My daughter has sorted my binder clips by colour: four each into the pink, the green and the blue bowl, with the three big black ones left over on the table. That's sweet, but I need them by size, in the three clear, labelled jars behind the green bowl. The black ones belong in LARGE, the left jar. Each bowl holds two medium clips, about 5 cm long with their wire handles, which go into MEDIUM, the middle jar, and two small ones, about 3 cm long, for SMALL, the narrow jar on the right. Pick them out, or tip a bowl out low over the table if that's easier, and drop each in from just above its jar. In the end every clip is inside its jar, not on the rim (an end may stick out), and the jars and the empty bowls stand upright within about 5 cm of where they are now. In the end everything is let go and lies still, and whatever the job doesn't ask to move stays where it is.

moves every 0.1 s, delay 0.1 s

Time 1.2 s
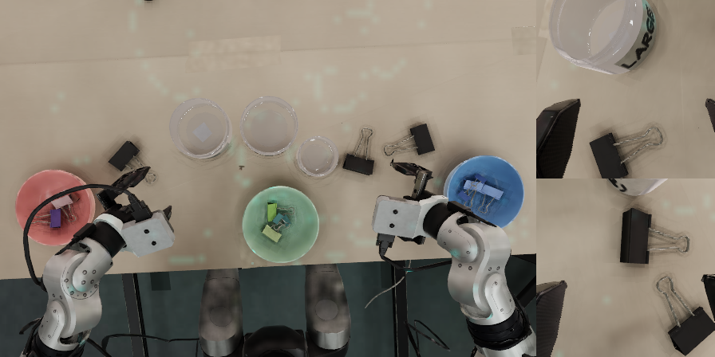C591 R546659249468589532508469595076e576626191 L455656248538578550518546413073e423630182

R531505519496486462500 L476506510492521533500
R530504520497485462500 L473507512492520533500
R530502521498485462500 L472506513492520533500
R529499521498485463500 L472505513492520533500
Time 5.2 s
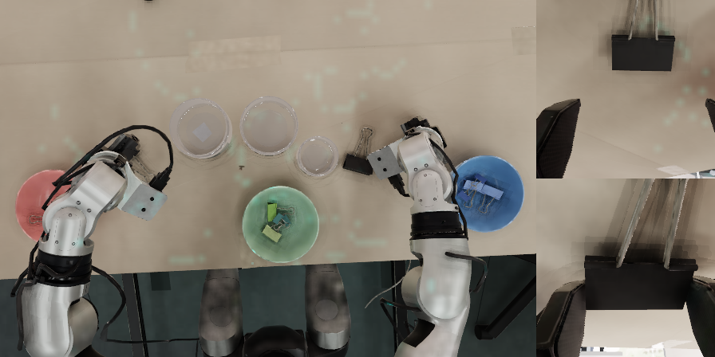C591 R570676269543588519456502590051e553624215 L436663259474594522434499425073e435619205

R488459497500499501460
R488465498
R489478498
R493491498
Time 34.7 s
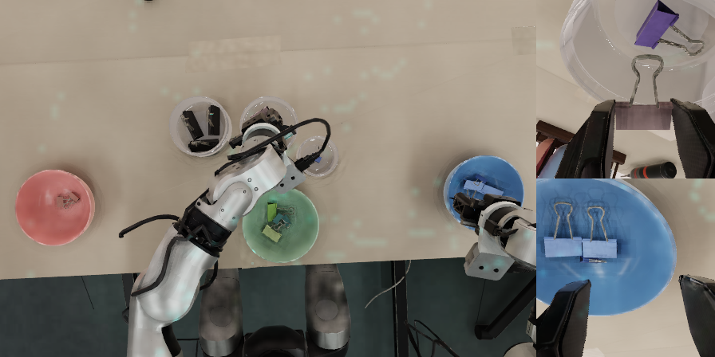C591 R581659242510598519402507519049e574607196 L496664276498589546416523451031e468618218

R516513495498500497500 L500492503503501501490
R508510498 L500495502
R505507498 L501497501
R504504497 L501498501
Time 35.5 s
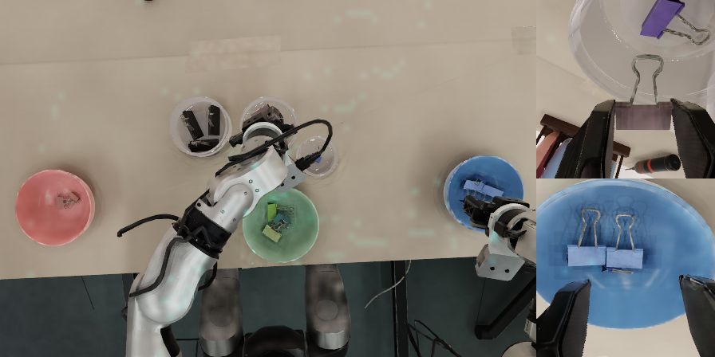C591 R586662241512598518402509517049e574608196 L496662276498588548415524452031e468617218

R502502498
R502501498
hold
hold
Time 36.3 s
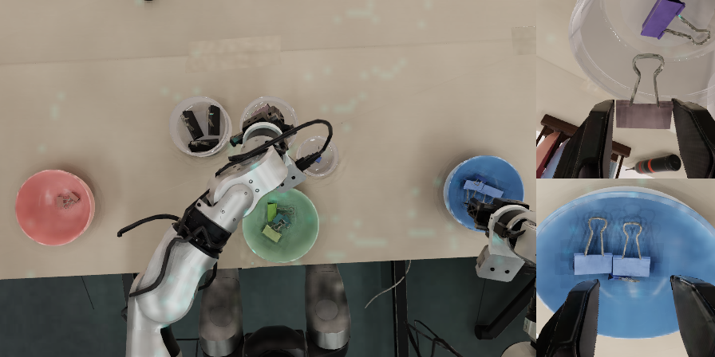C591 R587666240512598516402510518029e574609196 L496662276498588548415524452043e468617218

R505524506
R506521505 L494493498499495500506
R506520505 L488487496498490499506
R505515504 L473476489496478495500
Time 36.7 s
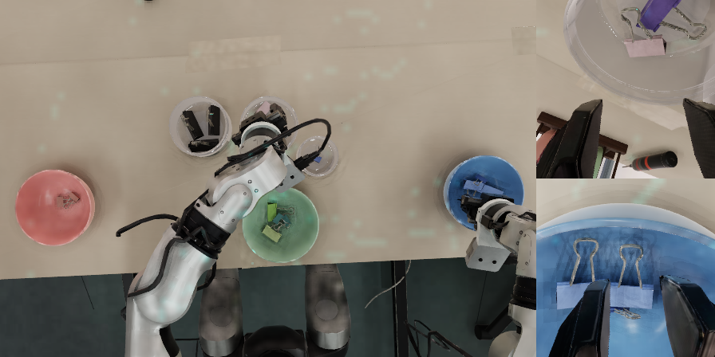C591 R587674242512598516402509517027e573613198 L495661276495588548417523450048e467616218

R505511503 L463469483495469492500
R504505502 L452474477494463491500
R502502501 L449483472494463490500
R501502499 L442492470493462490500
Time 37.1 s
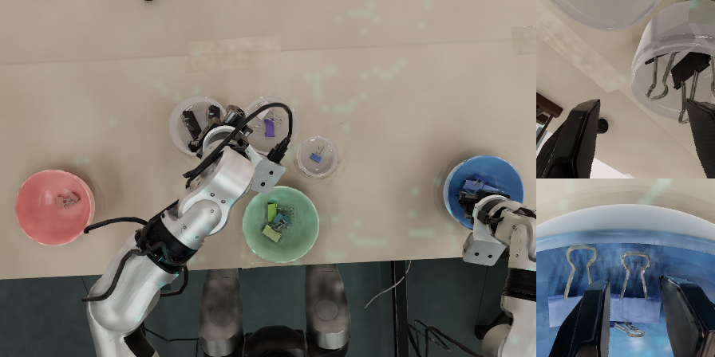C591 R588677243512598517402509518027e572615199 L478651271484590540443524421049e455613216

L439499469493462490500
R500501499499500499473 L439501470493461490500e465491481
R500501499499500499473 L438501470494461491500e468489479
R500500498499500500487 L437503469493461491500
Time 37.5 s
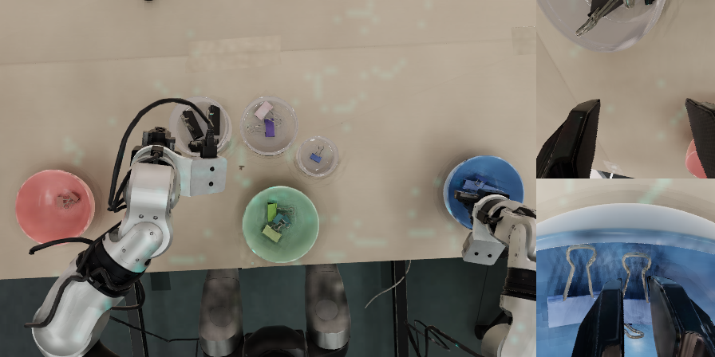C591 R588677243513598517402510518013e572615200 L451649259478595522497522402049e440611209

R500500499500500500487 L436504470493461491500
R499490498500500500487 L436505471493461491500
R498480497 L435505472493460491500
R497463497 L441515475493462491500
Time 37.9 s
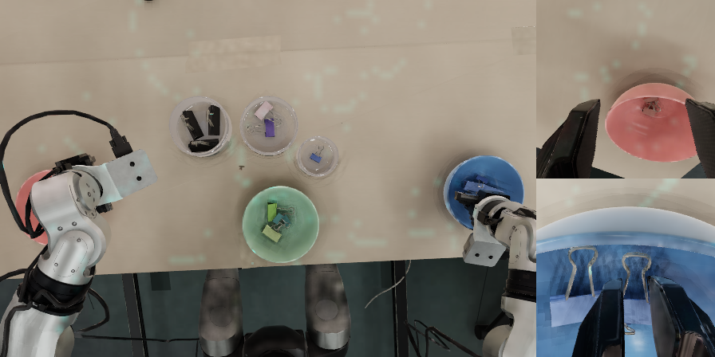C591 R589675242514598516402511518013e573613199 L428650249481598505544513411049e432609203

R495453499 L447526478494463492500e497505498
R496461498 L461530483495472494500e501507503
R497474497 L471529486496478496500
R500487497 L484525491498488497500
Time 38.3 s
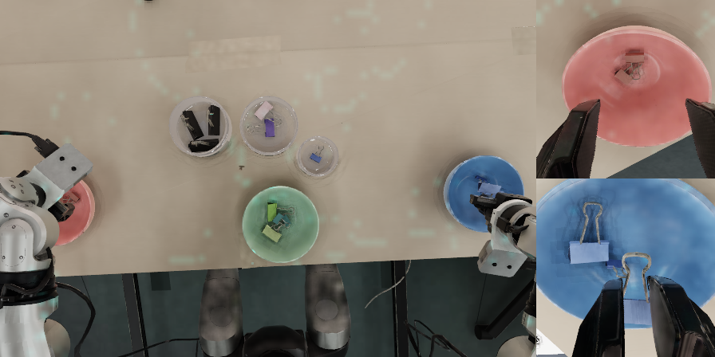C591 R587661242513598517402510518013e573608198 L413658243489599494574504432049e431611202

R500494499 L491521493499494499500
R501498500 L496512496
R500498501 L498506498
R500498502 L498503498
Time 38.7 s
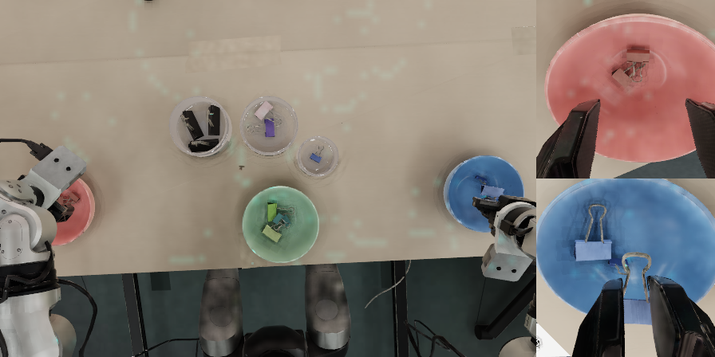C591 R587660241513598516402510517013e573607198 L411663242490599493576503435049e431613202

R500498502 L498503497
R500498501 L499503497
R500498501 L499503497
L499502497
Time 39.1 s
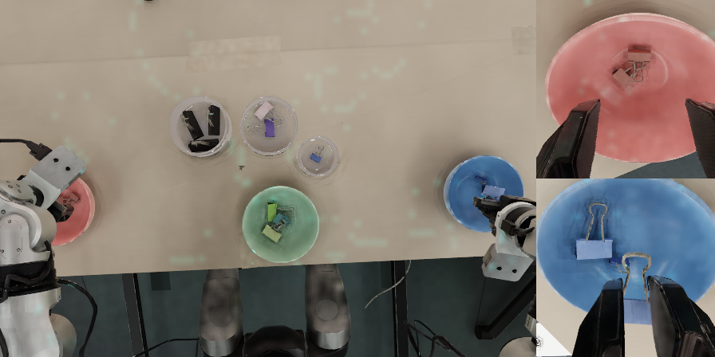C591 R587660241513598516402510518013e573607198 L411664241490599492577503436049e431613202

L499501498
hold
hold
hold
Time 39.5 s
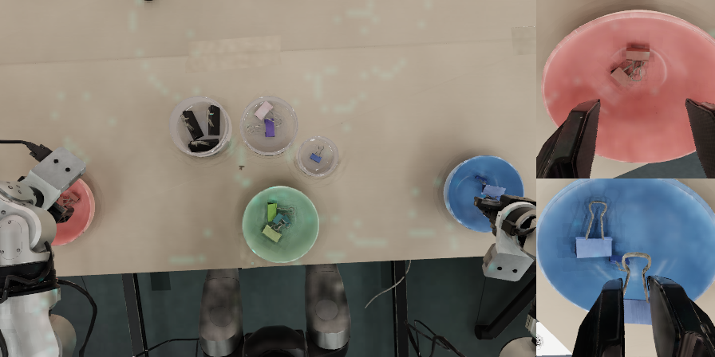C591 R587659241513598517402510518013e573607197 L411664241490599492577503436049e431614202

R490499504501501501490 L500510502502501496481
R481499507502502501490 L500520504504501492481
R455499513504503504490 L501525505506501491489
R435498516506504506490 L502524506506502492500
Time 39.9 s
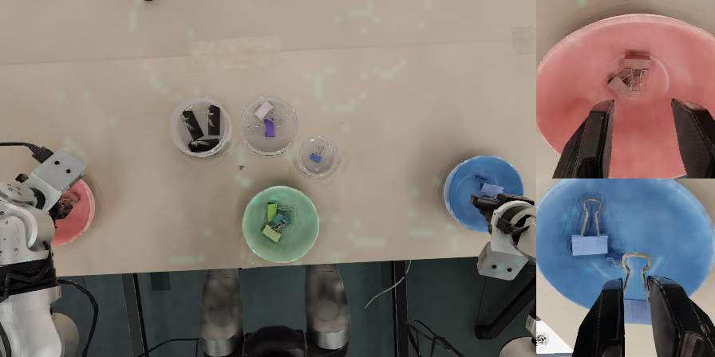C591 R583659243516597518403512521013e573607197 L411670241496600495577500436031e431617202

R418497516508505509490 L502521505504501495500
R416499510507507509490 L501519504502500498500
R416501507507508509490 L500514502
R417501507507508508490 L499511500
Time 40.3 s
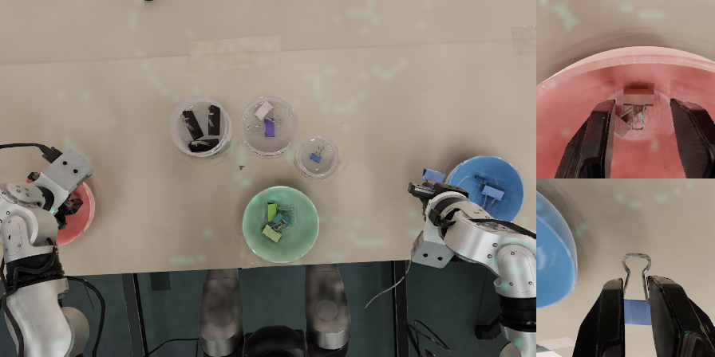C591 R555658248509596528404501527013e572609199 L411677242500600498576498435031e432620203

R418500507507508507490 L499505500
R421498508507509507490 L499503500
R425496514508509507490 L500502500500501500469
R429496521509510507490 L500502500500501500469
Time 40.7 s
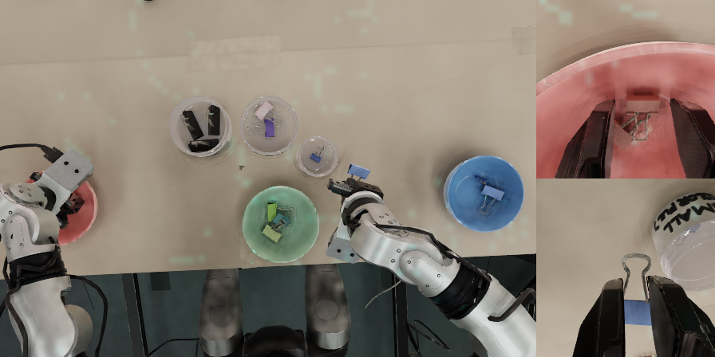C591 R529659250504594533406493533012e565613208 L411678243501600499576499435024e433621203

R443499539509511506490 L500501499500501500483
R455501555509512505490 L500501499500500500483
R467506558508510504490 L500490499500500500483
R473510551507508503490 L499480498
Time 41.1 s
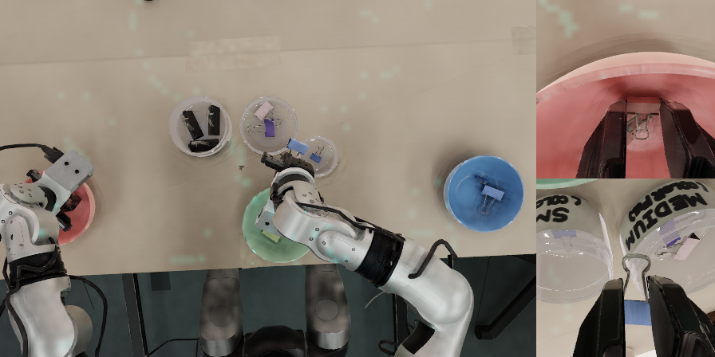C591 R503661264501590543411481541012e544617218 L411678242500600499576499435018e432620202

R485510536505507502490 L496463495
R492506525504505502490 L493453491
R498501514502503501490 L493461491
R498498506 L496475492
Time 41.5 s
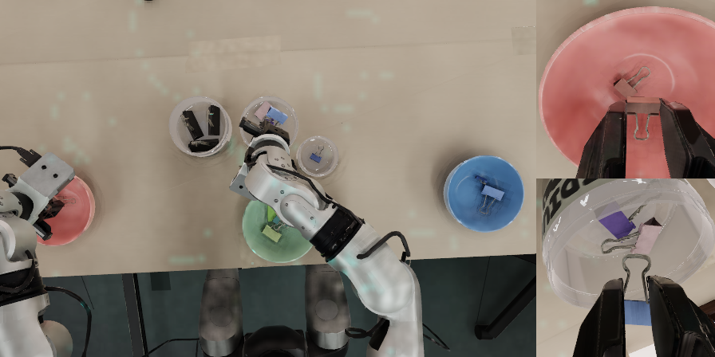C591 R499665274501589546414478546012e532619220 L409663240501600501577500436018e429614199

R498497502 L498488496
R496497501 L498494498
R496497501 L499498500
R496497500 L499498501
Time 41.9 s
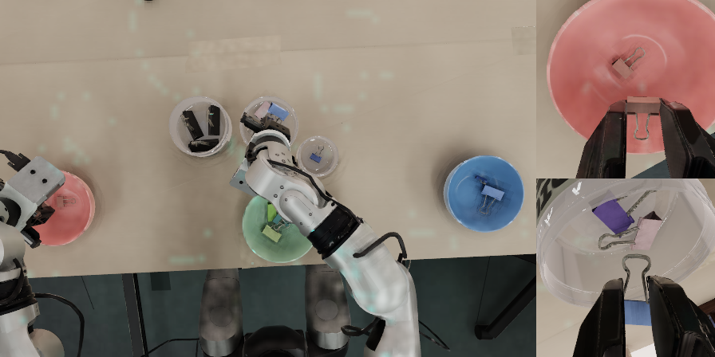C591 R499664274502589546414478546012e531619220 L408661239501600499576499435018e428612198

R497498500 L499498500
R498499499 L499498500
hold
hold
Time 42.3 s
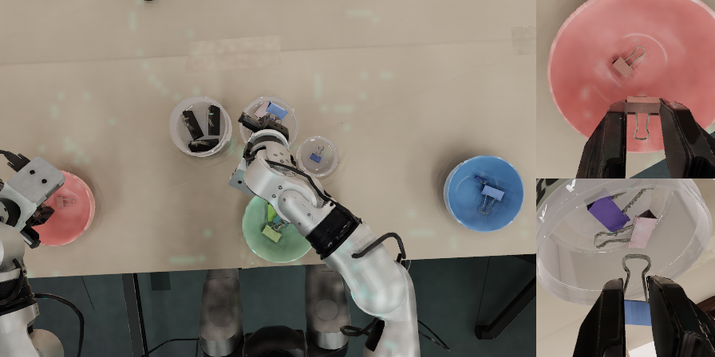C591 R499664274501588547414477545012e531618220 L408661239501600499576499435018e428612198

hold
hold
R501500500500500500515
R501500500500500500515
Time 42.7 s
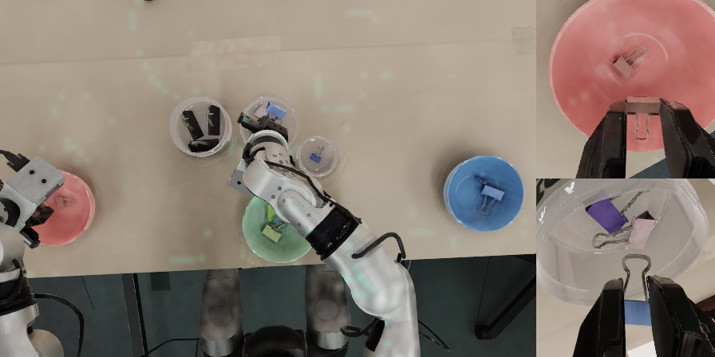C591 R498664274501588547414477545015e531618220 L408660239500600499576499435018e428612198

R500500500500500500511
hold
hold
hold
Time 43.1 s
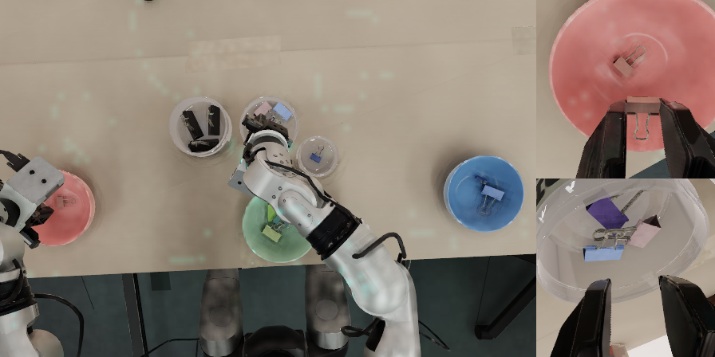C591 R499664274501588547414477545026e531618220 L408660239500600499576499435018e428612197

hold
L510499502501503500490
L521499504502505500490
R508495497500505501523 L545499508504510499490
R517490494499509502523 L565499511506513498490
